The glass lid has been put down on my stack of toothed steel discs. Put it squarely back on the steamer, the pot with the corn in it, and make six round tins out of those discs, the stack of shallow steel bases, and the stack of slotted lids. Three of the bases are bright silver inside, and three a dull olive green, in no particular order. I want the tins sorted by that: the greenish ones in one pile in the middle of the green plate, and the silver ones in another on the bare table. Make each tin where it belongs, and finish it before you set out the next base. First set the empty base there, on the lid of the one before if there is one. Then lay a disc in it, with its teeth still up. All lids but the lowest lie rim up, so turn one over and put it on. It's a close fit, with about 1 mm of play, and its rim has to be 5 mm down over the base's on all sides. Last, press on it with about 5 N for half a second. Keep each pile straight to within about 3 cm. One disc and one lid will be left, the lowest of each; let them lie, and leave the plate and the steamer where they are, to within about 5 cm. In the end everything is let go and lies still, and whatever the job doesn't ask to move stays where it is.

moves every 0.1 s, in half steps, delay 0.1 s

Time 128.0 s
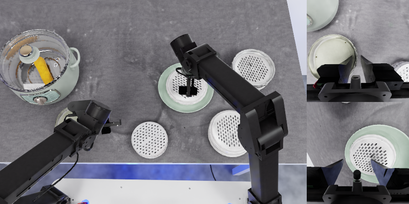C568 R528707364502594534492534406086 L449709321494589546599501511019

R501458498 L500500500500500500488
R500440500
R524454495498468489500 L502492501
R547478490494436478500 L502482501
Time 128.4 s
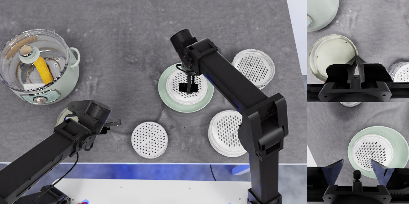C568 R528700364502594533495533406086 L449709321494589546599501511003

R568496488491406468500 L502460501
R572498486490390463500 L502446501
R571494485493382465500 L542456507496520499498
R570492487493380465500 L582472513492542501499
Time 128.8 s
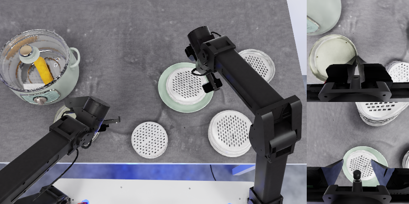C568 R540700362502596528549524416086 L450702322495589546599501510003

R570492490495378469500 L622484520489562502499
R570492490495378469500 L632486523492568501499
R570492490496376472500 L638490525494572501499
R569492491497376473500 L640494526494574501499
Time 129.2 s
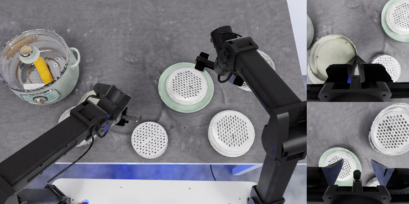C568 R554700359500597524595507470086 L472699327509591540597501475003

R570492490499376477500 L641498525496576499499
R568492488501376478500 L639502523497576498499
R567492490503376480500 L641506522501576496499
R566492492503376480500 L641508522502576494499
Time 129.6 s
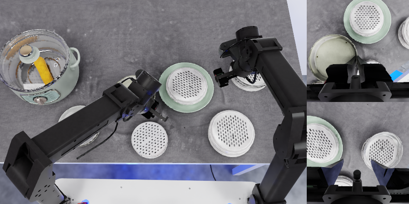C568 R569701357498598520591493542086 L498699333525592529576500435003

R564492490504376481500 L642512520505578494499
R564492490506374482500 L640518519505578494499
R563492489507374483500 L612528510503564492499
R563494489509374484500 L584536505502550494499
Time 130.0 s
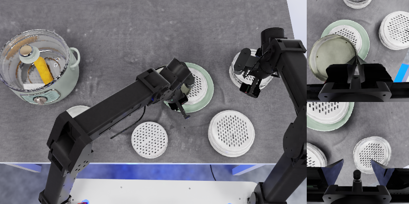C568 R583701355496598518537484591086 L523702339539590517541500409003

R558500488510382487500 L544538501501528496499
R553506489511388488500 L522536497500514497499
R526524495508426493500 L511520496500506497499
R504540501506462499500 L510508497
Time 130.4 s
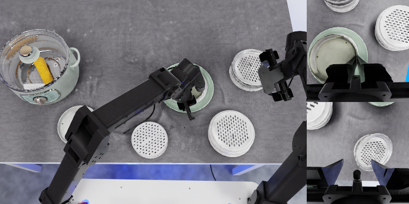C568 R596702353492598519471480594086 L530709339542590512526500403003

R491528506503486502500 L506506495
R491508506502494504500 L506506495
R492494504 L506506495
R492494501 L505506494
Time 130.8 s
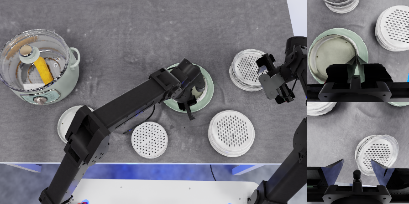C568 R596707354492598519461479590086 L531709340543589512526501403003

R492494501 L504504495
R492496501 L502504494
R493496500 L501504496
R496498499 L499504494
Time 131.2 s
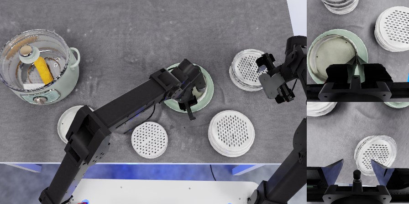C568 R596707354490598519460478589086 L532709339544589512525500403003

L500504497
L500504497
L500502497
hold
R503498500501500498460 L500502497499500502514
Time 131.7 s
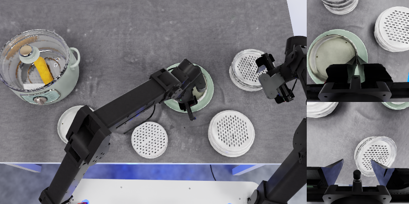C568 R595707354490598519460478589086 L532709339544589511525500403003

R507496498502500497460 L500502500500500500510
R507496498502500497460 L499490502500500500506
R506498499501502498460 L495480506
R507500500500502497463 L495456506
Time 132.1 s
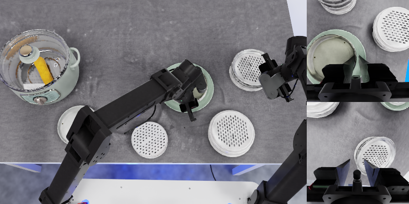C568 R595706354490597520460478589035 L532709338544589509524498403012

R507500500500502497478 L498434509
R506492499500502497494 L486438492520526500500
R506486499 L470450470535554503500
R513484482 L461454456548580506500
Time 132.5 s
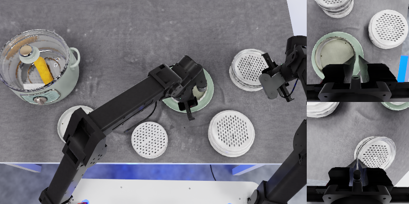C568 R596706354490598520460478589004 L529702335543590508514502401012

R520486463 L461452451558594506500
R526494452 L460452450561598505500
R524502451 L460452450561600505500
R514510471 L458454449561598505500
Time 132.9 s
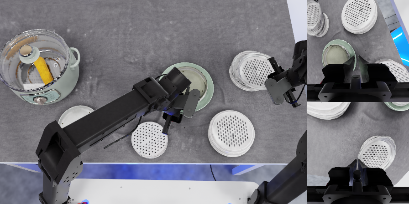C568 R599704347491598519461479590004 L521696323543590509459528413012

R506514492 L456454448562598506500
R499510504 L467458458554584505500
R499504504 L474464468545570503500
L485476486529540501500
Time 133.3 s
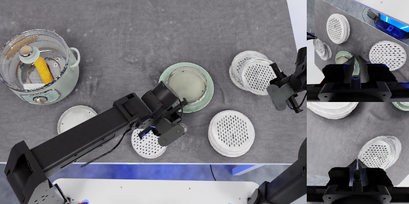C568 R600705344492598520460479589004 L513690313545589511420545461012

L496482499516516499500
L500486507508502499500
L501486508507500498500
L501486508
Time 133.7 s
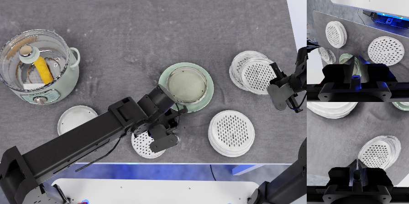C568 R600705344492598520460478589004 L512689311545588512415547475012

L500486507
L501488506
L501492506
L500496503
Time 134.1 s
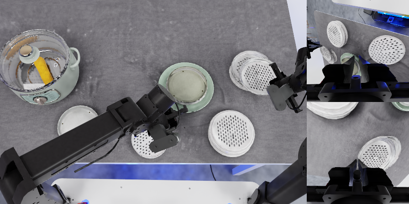C568 R600706344491598520460478589004 L512688311546588513416548476012

hold
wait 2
R500494500500500500540 L515522504498500499540
R500490500500500500540 L532542507500500500540
R501480498528500513540 L538562506499500502540
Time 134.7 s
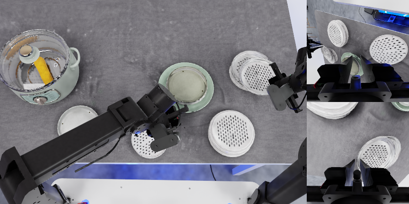C568 R600705344491598520460478589024 L514689312547587514416549476034

R503472492555500526540 L535566503499500502540
R502466504578500533540 L519554504498498499532
R498466523588498533526 L507544500498498499517
R493474532583498532510 L501524498
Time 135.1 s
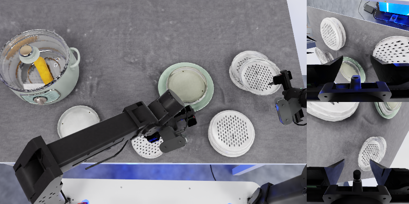C568 R600703342476583550468445577081 L519700313546588514416548476086

R495480534579498528500 L501512498
R491492543550500517500 L501504498
R488500550525500506500 L500504497
R489500549510502500500 L500504497
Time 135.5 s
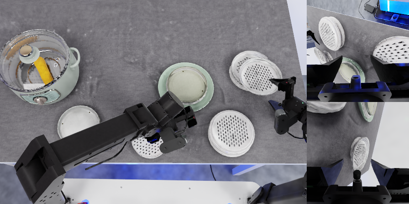C568 R598703347464554576479416550086 L519702313547587514416549476087

R493500537 L500506497
R500496527 L500504497
R501498518 L500504497
R504498511 L500502497
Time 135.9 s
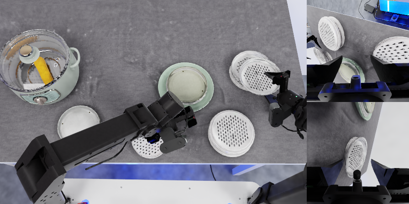C568 R595703353464551578479414547086 L519702313546588514416548475087

R505498506
R506498505
R505498504
R505498504
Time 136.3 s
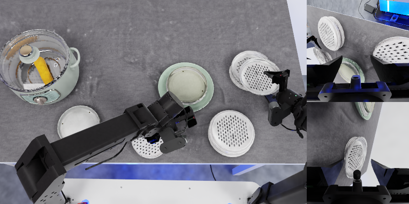C568 R595703354464552578479414547086 L519702313546588514416548475087

R503498502
R503498502
hold
hold
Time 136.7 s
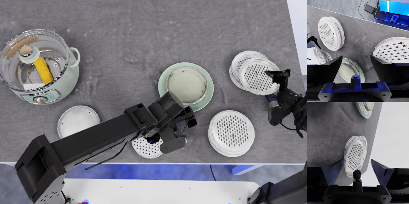C568 R596703354465552578479414547086 L519702313546588513416548475087

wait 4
R500492500500500500460 L490500497
R500484500500500500460 L480498493
R498474499499500502460 L475496494
R500470497499500502460 L475494497
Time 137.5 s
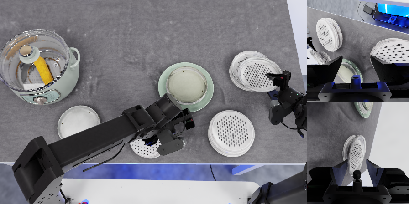C568 R596701354465552578479414547049 L516703311546588512416547475087

R500464497497500500460 L475496497
R500462497497500500472 L476494499
R498456496499500502491 L474494498
R498450496499498502492 L474494498
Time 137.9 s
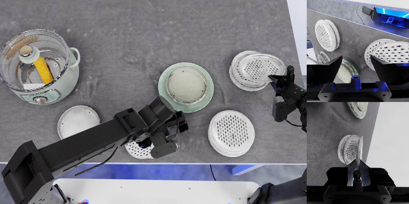C568 R596694354466552578479414548009 L512702310546588512416547475087

R497444498499498502492 L483478500504502495500
R497442498 L492462501504502491500
R489458494487516525492 L451454489511500471500
R480472493473536550492 L405456474514500454500
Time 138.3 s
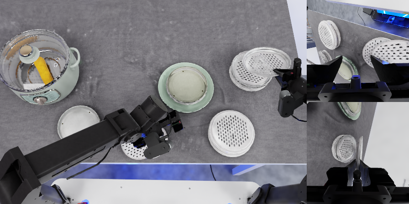C568 R596683354466552578481415549009 L507699309550585514418552476087

R473482493462552571492 L368464467520500440500
R474480495459562582492 L359470465523502432500
R474480495459568586492 L390490471520504450500
R474480495459570586492 L431502479517506467500
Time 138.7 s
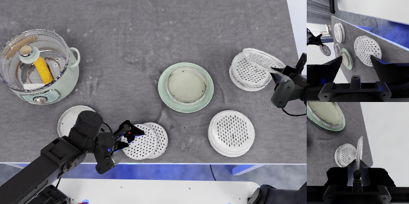C568 R591680353468555577532430564009 L481695302575562523442578479087

R475482497460570587492 L470520490511506486500
R475484497463572587492 L494530498509504494500
R475486497466572587492 L520526510507502498500
R475484497467574585492 L535520516507500498500
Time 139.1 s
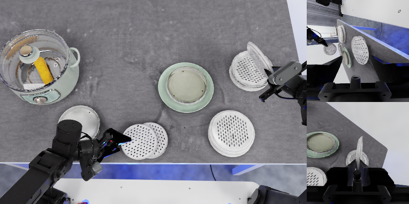C568 R586677352472559576584477550009 L476700299582554522449584483087

R475486497469574586492 L535510521506496499500
R474486498470576585492 L526504519506496499500
R476486499473576584492 L515500516506496499500
R477488498474576585492 L509498514506496499500
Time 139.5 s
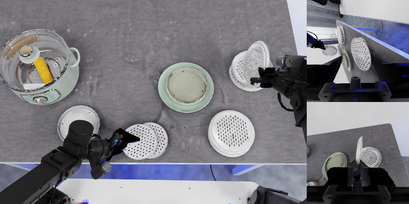C568 R580676351475561575595531506009 L481703301582553521449585484087

R478488499477578585492 L503496512506496499500
R478490499477578585492 L500496510
R478492499480578585492 L500496507
R478494499481578583492 L498498506
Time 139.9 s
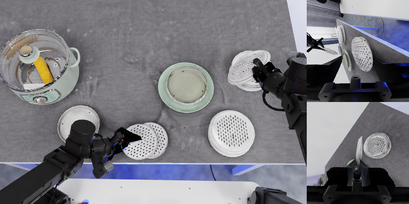C568 R574674350479562576558570459009 L482703302582552522450585485087

R480496500483578584492 L498498506
R480496503485578584492 L498498506
R486498502489568572492 L499498504
R488496503493558560492
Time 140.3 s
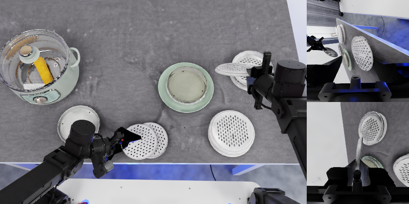C568 R569675350483562576493576436009 L482703302582552524450585485087

R498494503498534533492
R502494504500516513492
R506494505503506500492
R506494505
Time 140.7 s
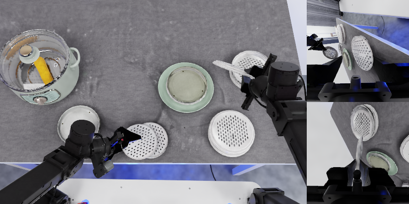C568 R567675350485562577465570437009 L482703302582552524450585485087

R505494504
R505494504
R503494502
R502496501
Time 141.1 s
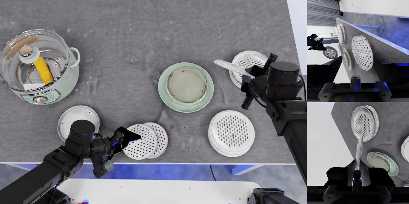C568 R568675350486562578465570438009 L482703302582552524450585485087

hold
hold
hold
hold
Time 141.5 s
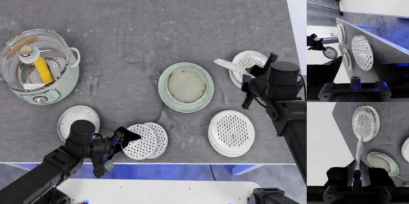C568 R568674350487561578466571439009 L482703302582552524450585485087

L500494500500500500460
L500490500499500502460
L500484497499500502460
L500482497499500502460
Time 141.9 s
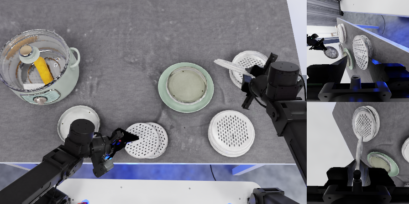C568 R568674350487561578466571439009 L482701303582552525450585486050

L500478497497500500460
L501474496497500500472
L499470494497502500490
L498472493495502504490
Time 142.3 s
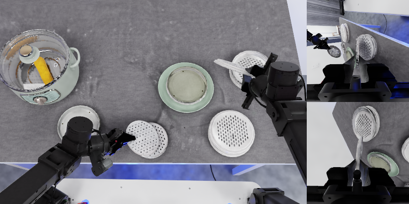C568 R568674350487561578466571439009 L483695303582551525451586486011

L499464494499502502490
L499462494
L526462522490482510490
L552458551484464518490
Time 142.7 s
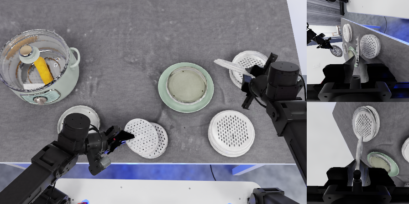C568 R568674350487561578466571439009 L483688304581553526450585485011

L572464581481442523491
L578472593481430523491
L582486598487422518491
L582494601494420515491
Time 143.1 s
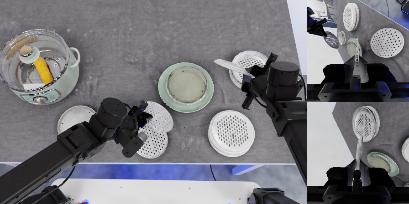C568 R568674350487561578466571439009 L498681318561566544448575460011

L584502602502420507491
L582506601512420501491
L582520598521424495491
L582530598527426490491
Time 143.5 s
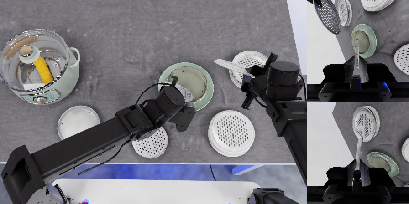C568 R568674350487561578466571439009 L516681337531566568469575442011

L561546575526444489491
L542556554520460490491
L521552528512480494491
L510546513508490496491
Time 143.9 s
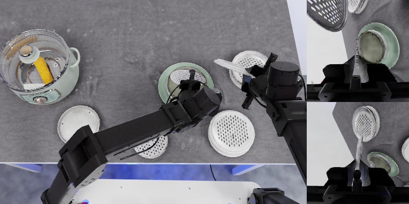C568 R568674350487561578466571439009 L526691350509555583490583446011

L505526504505496496491
L504512501
L503504500
L503504500
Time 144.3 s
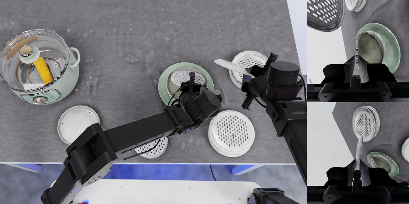C568 R568674350487561578466571439009 L527695351508553584493585447011

L503504500
hold
L500504500
hold
